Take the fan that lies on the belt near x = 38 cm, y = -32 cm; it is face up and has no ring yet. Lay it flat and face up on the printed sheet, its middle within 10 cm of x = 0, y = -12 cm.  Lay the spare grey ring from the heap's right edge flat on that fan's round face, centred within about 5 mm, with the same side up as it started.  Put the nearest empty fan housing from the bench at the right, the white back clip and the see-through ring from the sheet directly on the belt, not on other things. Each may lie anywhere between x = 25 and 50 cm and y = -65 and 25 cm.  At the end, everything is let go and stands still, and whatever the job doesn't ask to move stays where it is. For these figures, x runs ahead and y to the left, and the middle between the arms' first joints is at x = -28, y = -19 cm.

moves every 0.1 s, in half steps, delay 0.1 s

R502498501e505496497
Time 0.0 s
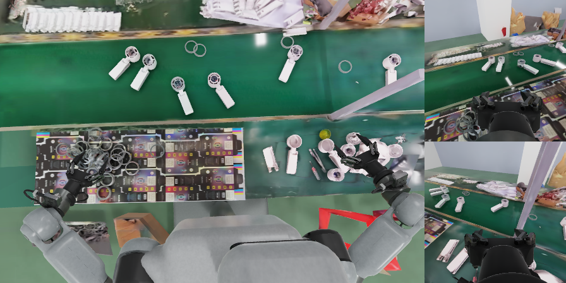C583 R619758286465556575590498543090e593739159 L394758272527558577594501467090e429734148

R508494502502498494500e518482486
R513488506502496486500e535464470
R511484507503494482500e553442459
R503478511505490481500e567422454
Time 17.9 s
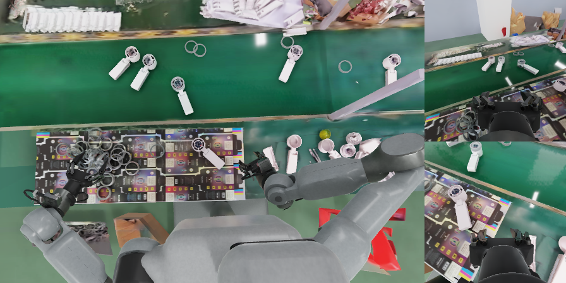C583 R536798272476588540588502548069e629685260 L394758272527558577594501467090e429734148

R576510496495518496500
R569512496495516496500
R561512496495514495500
R548508499497512497500
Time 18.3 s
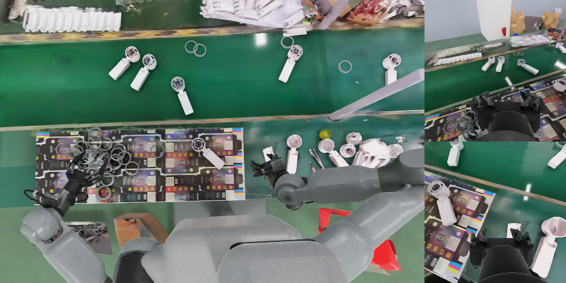C583 R550800271482590539593502538069e637681251 L394758272527558577594501467090e429734148

R537510500499510498500
R533512501499508498500
R527512501499506498500
R521510500498506499500
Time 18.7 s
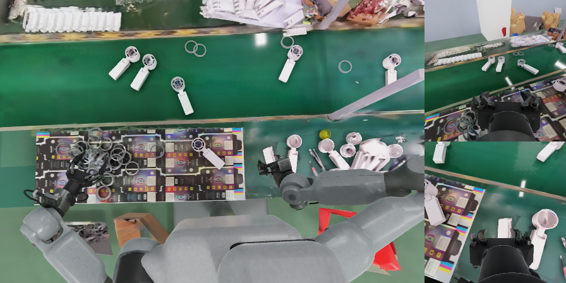C583 R556802271486591539595500532069e639680247 L394758272527558577594501467090e429734148

R517508498
R515506498498504499500
R513506497
R511506499
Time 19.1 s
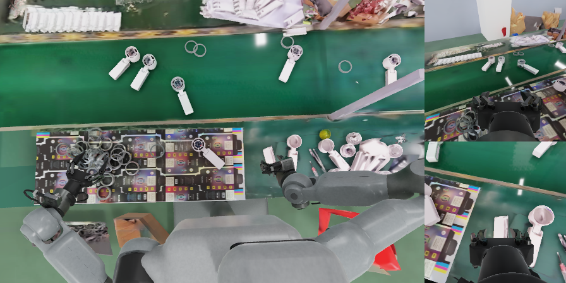C583 R559803270488592538596501530069e641680245 L394758272527558577594501467090e429734148

R511506499498502499500
R513506499499504498500
R508502500
hold
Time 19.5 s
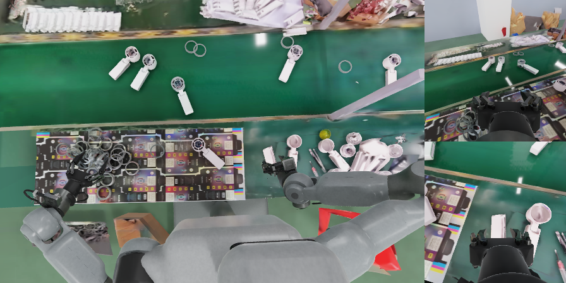C583 R561804270489592538596500528069e641680244 L394758272527558577594501467090e429734148

hold
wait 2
R498510499499504502500
R498520499499508502500
R498524499
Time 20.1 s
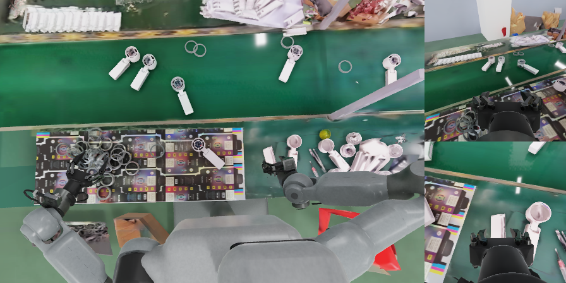C583 R562805270489592538597500526069e641680245 L394758272527558577594501467090e429734148

R498520499
R500516500
R499514502
R498508501500500500460
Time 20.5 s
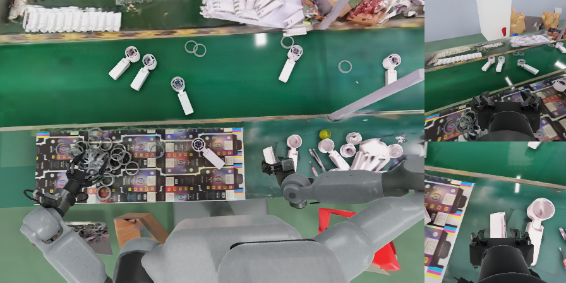C583 R562809270490592538597501524069e639682247 L394758272527558577594501467090e429734148

R498502501500500500460
R499500502500500500464
R499500502500500500479
R499500502500500500479
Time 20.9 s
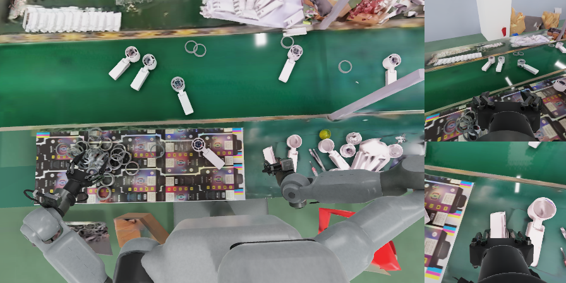C583 R562810270490592538597501524044e639683247 L394758272527558577594501467090e429734148

R499500502500500500479
R499490502
R499480502
R499464502
R499454504
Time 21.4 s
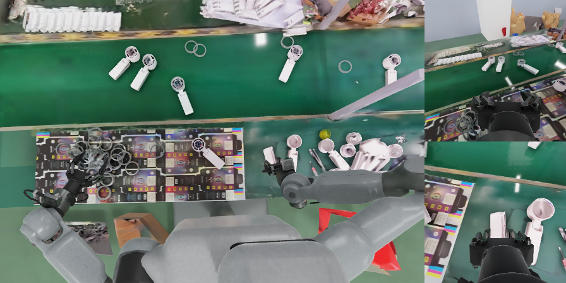C583 R562808269490592537597500524044e640682246 L394758272527558577594501467090e429734148

R499450504
R498452506
R499470504
R498488506
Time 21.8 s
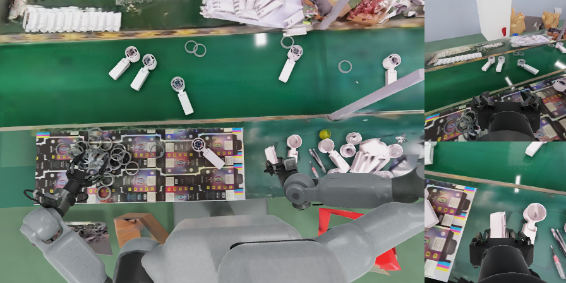C583 R562799269490592537597500524044e642678242 L394758272527558577594501467090e429734148

hold
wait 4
R488498528
R476498556500504500490
R479496552
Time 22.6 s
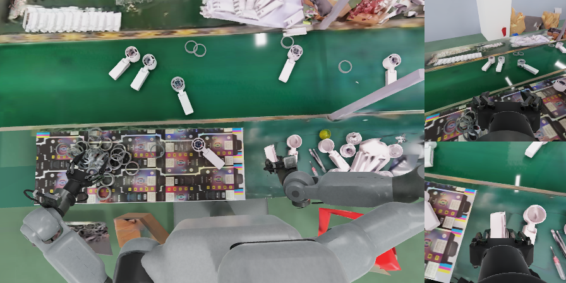C583 R560799272491593537597501523044e642678243 L394758272527558577594501467090e429734148

R477498554
R477500560500504500490
R470498577
R480496550
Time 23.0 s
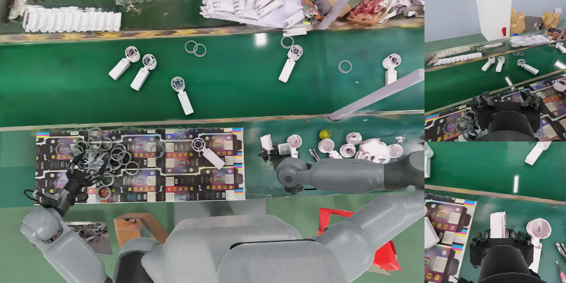C583 R556799283492593537598501520044e637679251 L394758272527558577594501467090e429734148

R480498549502502499490
R476500558502504501490
R469498576504504501490
R480498549
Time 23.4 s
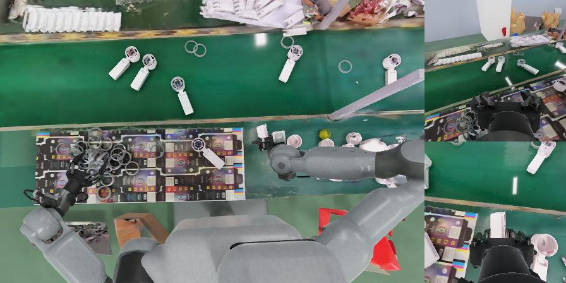C583 R552798294493592538598500518044e632679258 L394758272527558577594501467090e429734148

R478498548500502500490
R476500556500504500490
R470496579
R478498548502502501490
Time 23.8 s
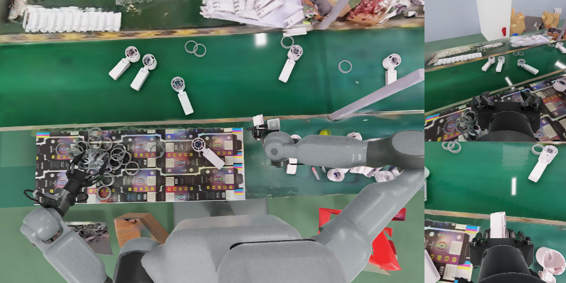C583 R548798305494592538599500515044e627680264 L394758272527558577594501467090e429734148

R480498549500504500490
R476500558
R470498577502504499490
R478498548
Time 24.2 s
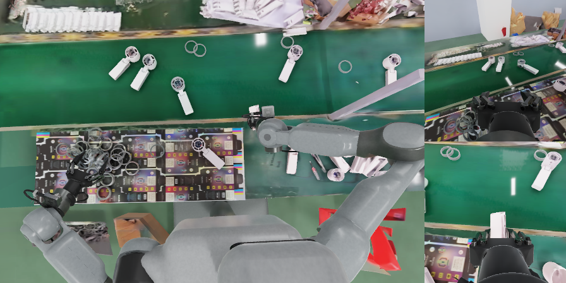C583 R544798315495592538599500513044e622680269 L394758272527558577594501467090e429734148

R479498546502502501490
R476500556500504500490
R472498573
R479500546500502500490
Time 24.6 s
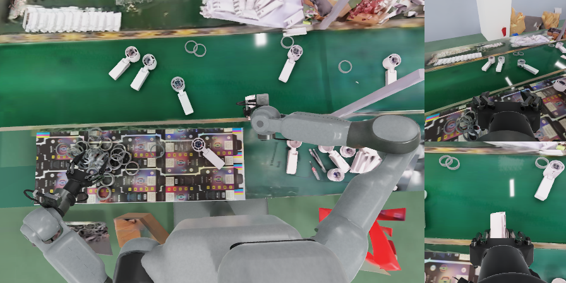C583 R540798326496592539599500510044e615681274 L394758272527558577594501467090e429734148

R479500546500504500490
R476502558500504500490
R470500573502504501490
R480502544
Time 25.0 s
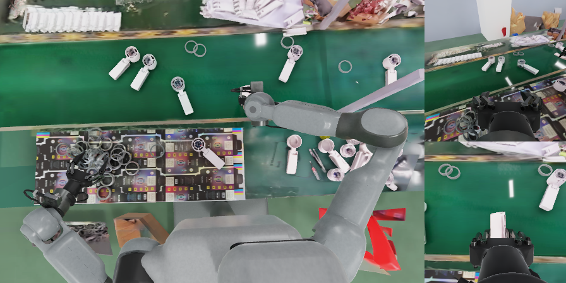C583 R536798335497592539600500508044e610681278 L394758272527558577594501467090e429734148

R479514540500504500490
R480526544
R478526550
R486516527
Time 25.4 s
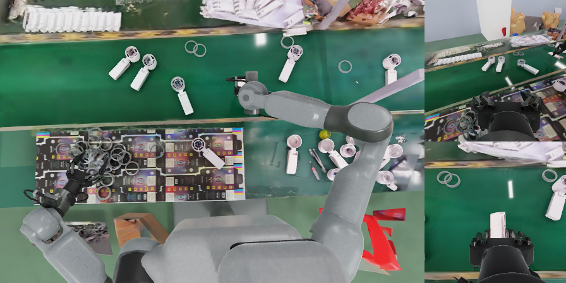C583 R532800345498592539600500506044e602684281 L394758272527558577594501467090e429734148

R489522516
R492528512
R494530513
R495526509
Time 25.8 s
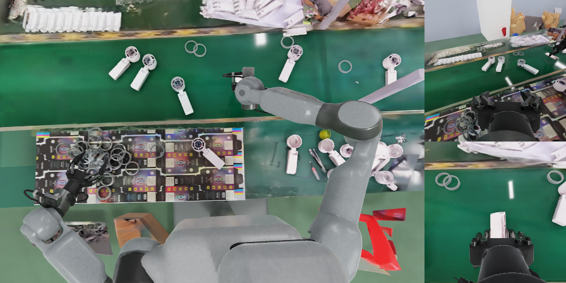C583 R529804351497592539600500506043e597686283 L394758272527558577594501467090e429734148

R496522505
R499518502
R500516500
R500516500
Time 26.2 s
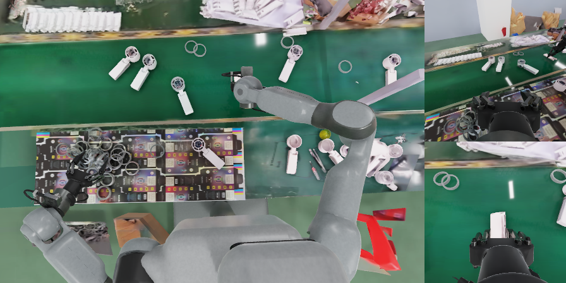C583 R529807353497592539600501505043e595688284 L394758272527558577594501467090e429734148

R500516500
R502516499
R502516499
R502512499500502500527
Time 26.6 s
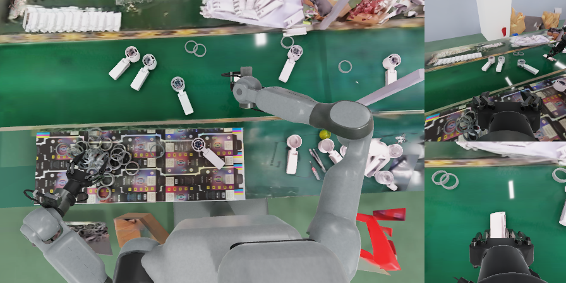C583 R528809353497592539600501505043e594690284 L394758272527558577594501467090e429734148

R501508498500502500527
R501506498500500500522
R501504498500500500507
R502504499
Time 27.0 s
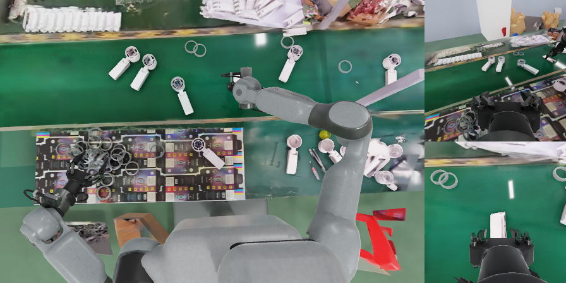C583 R528810353497592539600501505068e593690284 L394758272527558577594501467090e429734148

R502504499
R502504499
R502504499
hold
hold
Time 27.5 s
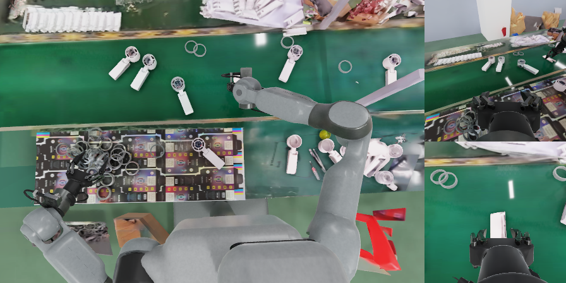C583 R528810353497592539600501505069e594690284 L394758272527558577594501467090e429734148

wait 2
R502472499
R502444499
R515428477500500500490
R532428453502502501490
R544456439502504501493
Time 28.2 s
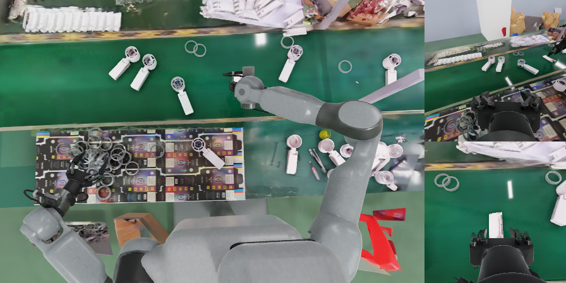C583 R531801349499592539600500504064e599685283 L394758272527558577594501467090e429734148

R544478439
R547490436500502500500
R530494459
R530494460
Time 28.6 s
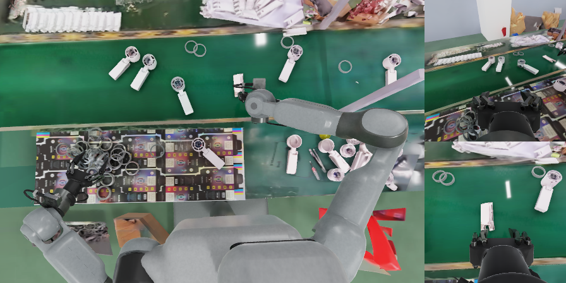C583 R539797338499592540600500502060e611682277 L394758272527558577594501467090e429734148

R536492452502502501500
R547494436500504500500
R531496457
R530494459500502500500
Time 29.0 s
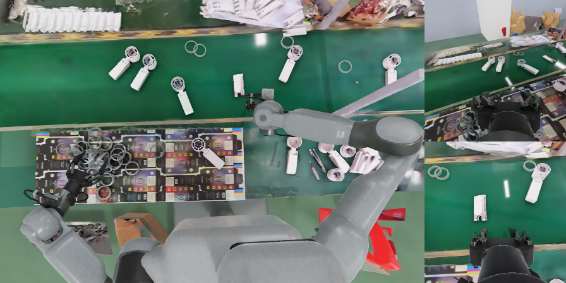C583 R546796329500591540600500500060e619681271 L394758272527558577594501467090e429734148

R536490452502504501500
R545494436
R530496459
R530494459500502500500
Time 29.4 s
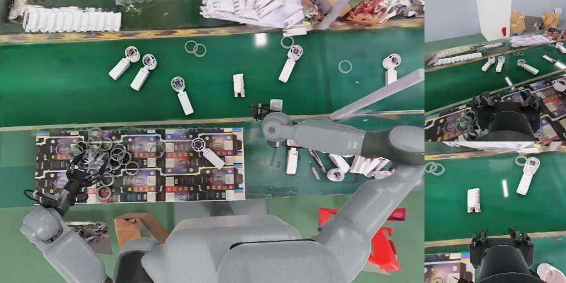C583 R553795319500591541600500499060e626680265 L394758272527558577594501467090e429734148

R537492450502504499500
R545494436
R529496456
R531496457500504500500
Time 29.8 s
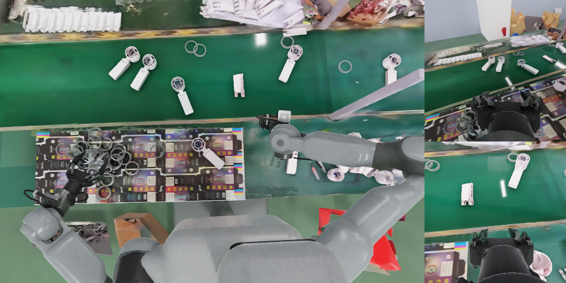C583 R559794310501591542600500497060e632679258 L394758272527558577594501467090e429734148

R537494448
R544496431500504500500
R529498454
R529498454
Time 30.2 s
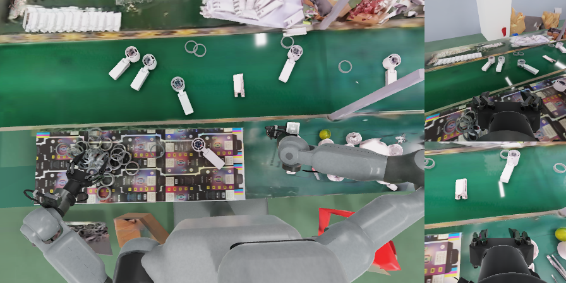C583 R566793302502590543600500495060e638678250 L394758272527558577594501467090e429734148

R537494448500502500500
R546496432499506502500
R529498454
R530502452
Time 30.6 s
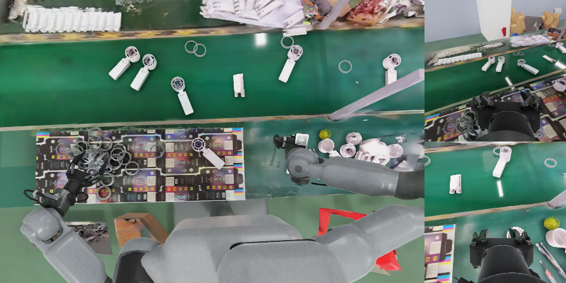C583 R573792292503590544600500493060e644676238 L394758272527558577594501467090e429734148

R532500451500502500500
R537504442
R529504454
R523508463500504500500
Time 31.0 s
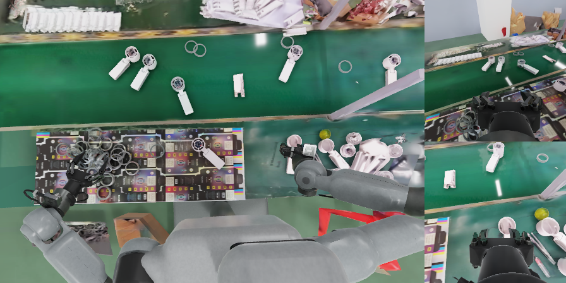C583 R579793283503590544600500491060e648675228 L394758272527558577594501467090e429734148

R519512470
R512512472
R510508478
R507506483
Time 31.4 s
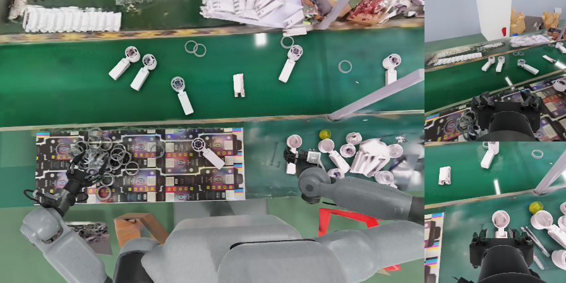C583 R583795278504590544599500490060e649674223 L394758272527558577594501467090e429734148

R506506485
R506504487
R505504489
R503504490
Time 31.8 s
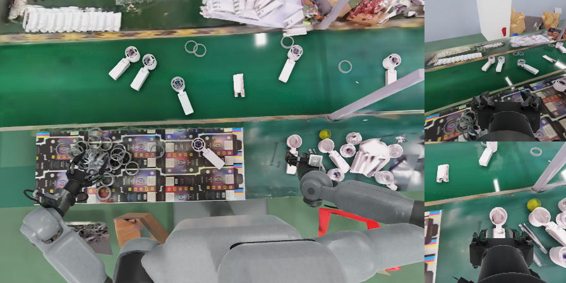C583 R584796276504590544599500490060e650674220 L394758272527558577594501467090e429734148

R503504488500502500500
R503504490
R500502494
hold
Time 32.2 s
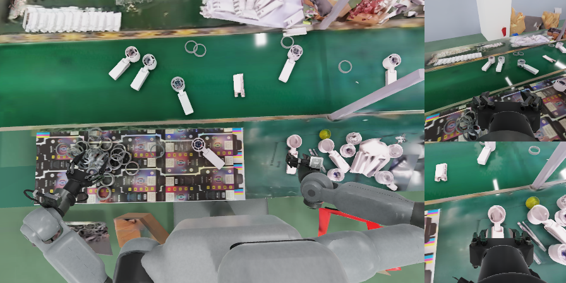C583 R585796275505590544599500489060e650674220 L394758272527558577594501467090e429734148

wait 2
R497512497
R497526497500498500500
R499536496
R499538496498496499500
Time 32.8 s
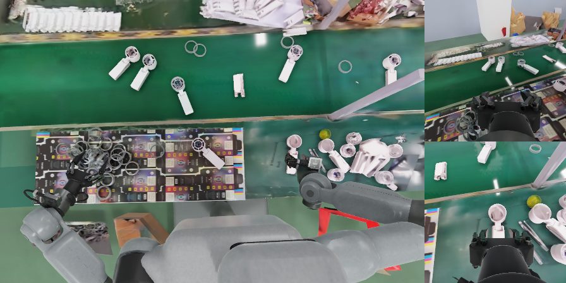C583 R585799274505589544599500489060e649675222 L394758272527558577594501467090e429734148

R499534498
R501530498
R501524498
R499520498
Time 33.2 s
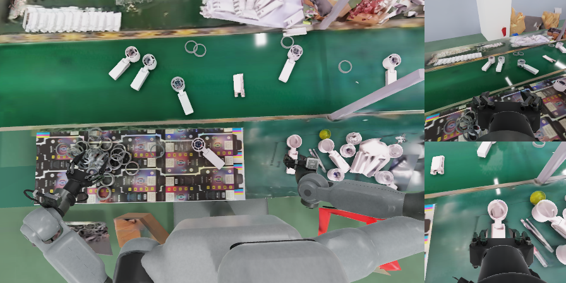C583 R585805274504590544600500490060e648677227 L394758272527558577594501467090e429734148

R498510499500500500460
R498504499500500500460
R500502500500500500466
R502502501500500500480
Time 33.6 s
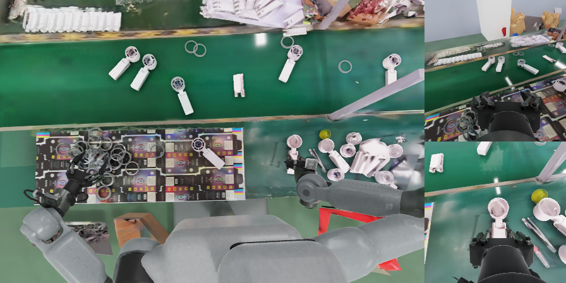C583 R585807274504590544600500490036e647678229 L394758272527558577594501467090e429734148

R502502501500500500480
R502502501500500500480
R502488501
R502474501
R499450502
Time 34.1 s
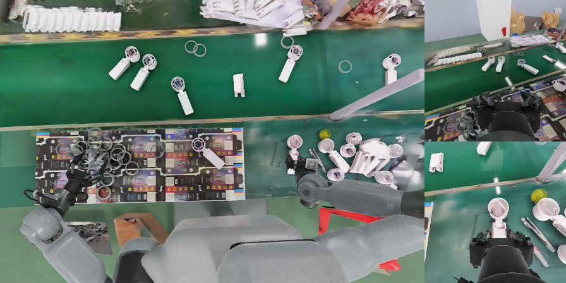C583 R585806273504590543600500491036e648677227 L394758272527558577594501467090e429734148

R498434506
R497432510
R499436510
R500460508
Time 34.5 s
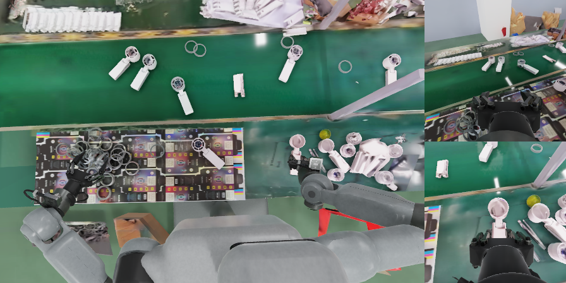C583 R585795273504590543600500491036e650673218 L394758272527558577594501467090e429734148

R500482508
R499494504
R499494504
R499496504
R498496506
R496496505
R496496505
R496496505
R499496504
R499496504
R499496504
R497496503
R497498503
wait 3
R490500530
R482500559
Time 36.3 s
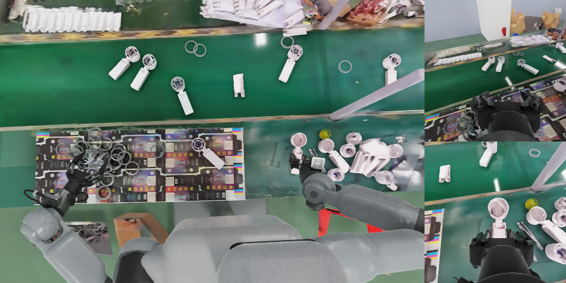C583 R585792274504590543599500490036e650672216 L394758272527558577594501467090e429734148

R482498557
R482498557
R479502563
R476500580
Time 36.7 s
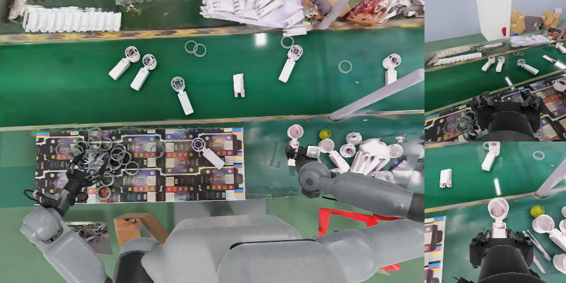C583 R581793284504590543599501489036e648674226 L394758272527558577594501467090e429734148

R481498553
R481498553
R479502561
R476500580
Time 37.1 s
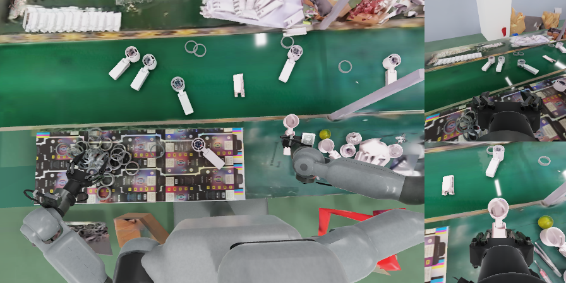C583 R577793295504590543599501490036e645675236 L394758272527558577594501467090e429734148

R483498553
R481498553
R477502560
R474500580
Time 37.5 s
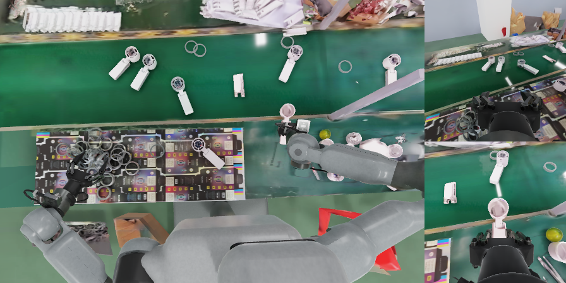C583 R574794306504590543599500490036e641676245 L394758272527558577594501467090e429734148

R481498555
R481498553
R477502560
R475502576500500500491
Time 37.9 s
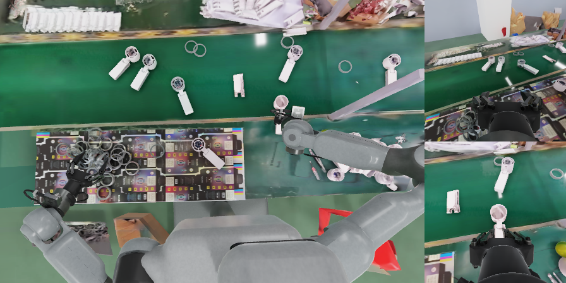C583 R570794317504590543599500490020e636677253 L394758272527558577594501467090e429734148

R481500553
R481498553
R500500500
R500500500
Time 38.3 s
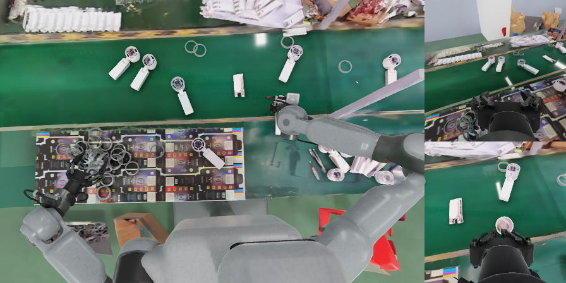C583 R567794327504590543599500490015e631677260 L394758272527558577594501467090e429734148

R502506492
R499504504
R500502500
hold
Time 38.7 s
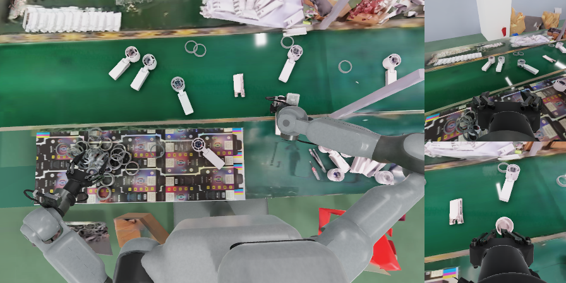C583 R567794327504590544599500490015e631677259 L394758272527558577594501467090e429734148

hold
R509504482498496499540
R515508469498494499540
R516508465498496499534
R514508471500496500515
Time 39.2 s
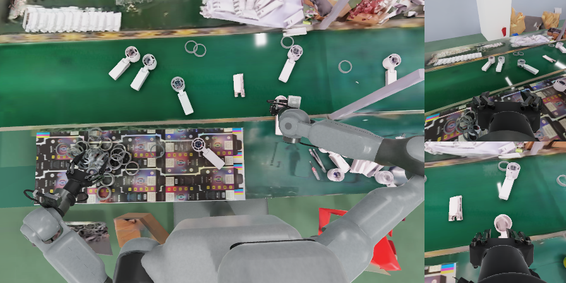C583 R568795324503590543600500492049e633677257 L394758272527558577594501467090e429734148

R511508474500496500505
R511508474498496499500
R508506479
R509504484
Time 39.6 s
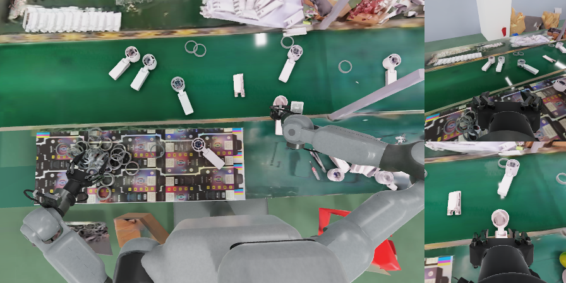C583 R570796320502590544600500495059e635677254 L394758272527558577594501467090e429734148

R506504485500498500500
R506504485
R507506483498498501500
R506506485
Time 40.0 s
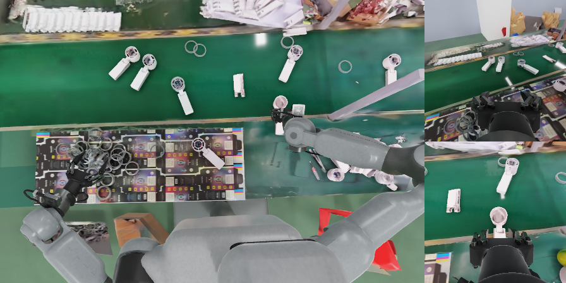C583 R571796318501590544600500496059e636677252 L394758272527558577594501467090e429734148

R505504489
R502502494
R501502496
R501502496
